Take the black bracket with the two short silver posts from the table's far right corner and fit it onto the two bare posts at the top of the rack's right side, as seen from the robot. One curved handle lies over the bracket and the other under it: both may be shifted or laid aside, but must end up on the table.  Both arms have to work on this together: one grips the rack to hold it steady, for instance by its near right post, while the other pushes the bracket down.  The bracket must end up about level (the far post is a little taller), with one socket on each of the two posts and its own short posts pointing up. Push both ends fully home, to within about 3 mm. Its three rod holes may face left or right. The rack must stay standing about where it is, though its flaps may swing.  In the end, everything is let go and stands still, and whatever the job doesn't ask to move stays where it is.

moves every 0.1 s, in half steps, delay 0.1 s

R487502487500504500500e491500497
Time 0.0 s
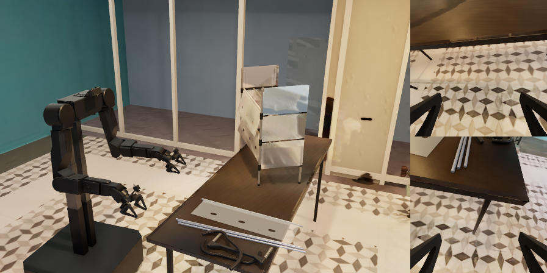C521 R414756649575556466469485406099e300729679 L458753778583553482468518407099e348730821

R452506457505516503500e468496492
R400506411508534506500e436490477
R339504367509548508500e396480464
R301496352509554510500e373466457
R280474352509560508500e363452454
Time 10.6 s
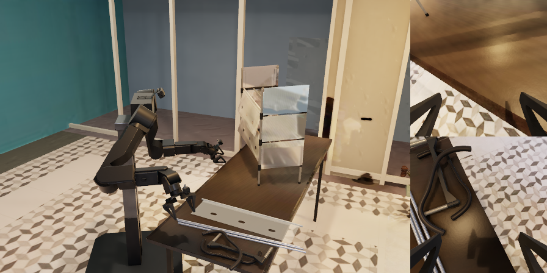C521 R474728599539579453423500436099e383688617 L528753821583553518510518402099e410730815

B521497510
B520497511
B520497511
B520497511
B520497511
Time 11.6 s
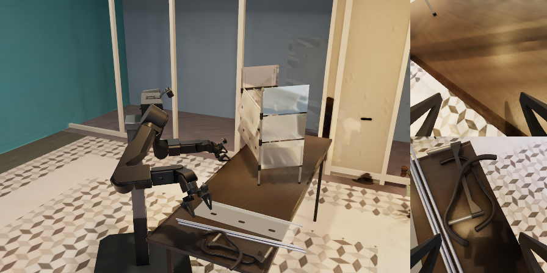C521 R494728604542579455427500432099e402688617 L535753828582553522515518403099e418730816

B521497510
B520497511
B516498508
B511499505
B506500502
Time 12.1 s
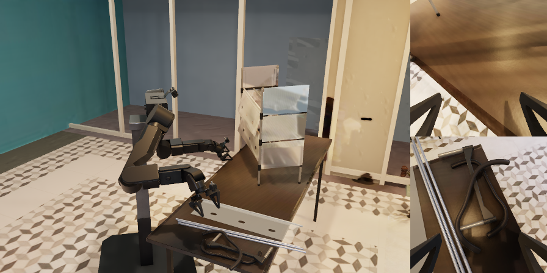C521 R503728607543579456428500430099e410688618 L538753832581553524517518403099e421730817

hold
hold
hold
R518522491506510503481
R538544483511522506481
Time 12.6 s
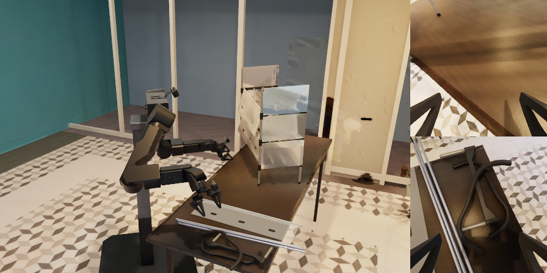C521 R504728607542579456428500431095e413688618 L539753832581553524518518403099e422730817

R551550479511522508491
R548550475509522508483
R542558474510526510482
R541558477512524511489
R542556474510522510482
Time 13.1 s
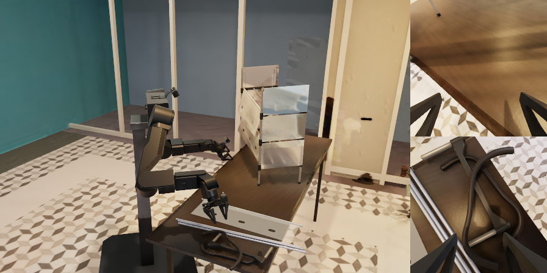C521 R514739603530585457416502446059e429694619 L539753832581553524518518403099e422730817

R538556471508524510481
R533552476509522508489
R519552485507514505500
R503556493505508505500
R496558501505506505500
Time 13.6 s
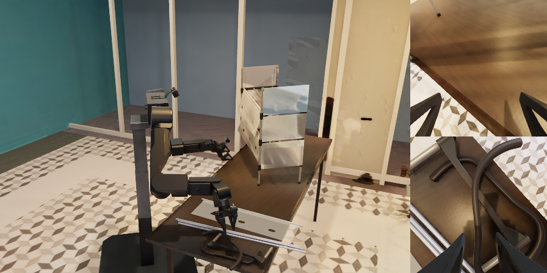C521 R523749597520588458409501459039e443699621 L539753832581553524518518403099e422730817

R499538504506504503500
R502528502
R502524500
R500528502
R499528506
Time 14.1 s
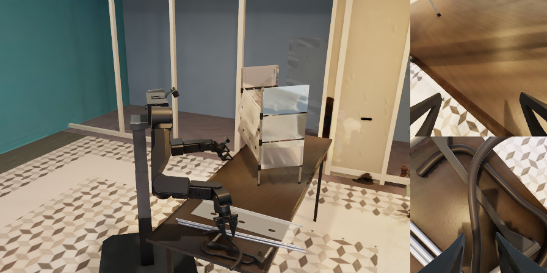C521 R523756596518589459409500460039e444702624 L539753832581553524518518403099e422730817

R502524502
R504522503
R502522502
R500516502
R499510504
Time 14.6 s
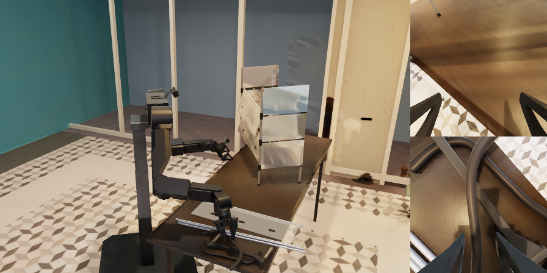C521 R523759596518589459409499460039e445704626 L539753832581553524518518403099e422730817

R502506502
R501506504
R502506502
R502506502
R502506502
R500504502
hold
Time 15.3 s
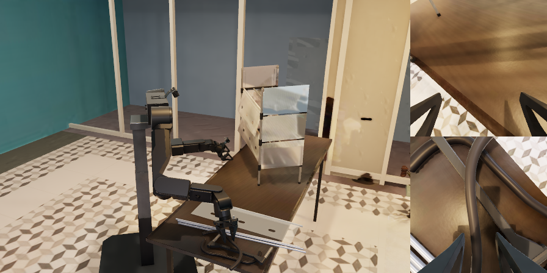C521 R523760596517590460408500460039e445704626 L539753832581553524518518403099e422730817

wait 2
R506504503
R509506504
R507506503500500500461
R502504502500498502461
R498504502500498502475
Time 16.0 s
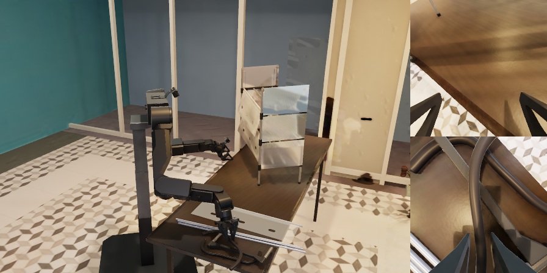C521 R524761597518590460408501461026e446705627 L539753832581553524518518403099e422730817

R500502502498498502489
R498502502498500502489
R498502502500500502489
R498456502
R494408499
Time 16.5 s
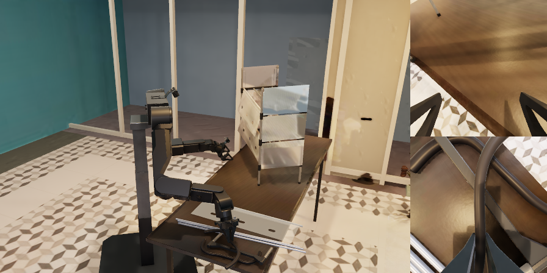C521 R524761597516591461407500462012e446704626 L539753832581553524518518403099e422730817

R508388512493490497490
R516392522489484496490
R519442559494480499490
R518476573494478501490
R520490577498480502490
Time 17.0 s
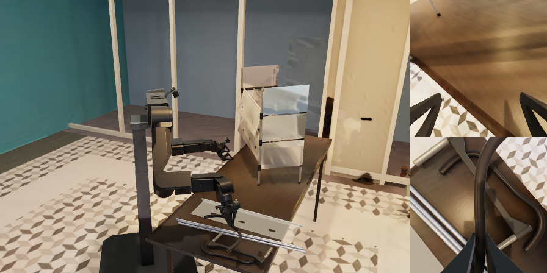C521 R525744604518590461410499457012e448695619 L539753832581553524518518403099e422730817

R524490576498480502490
R534484576496480497490
R531488579496480497490
R522490555498486498490
R519490557500484498490
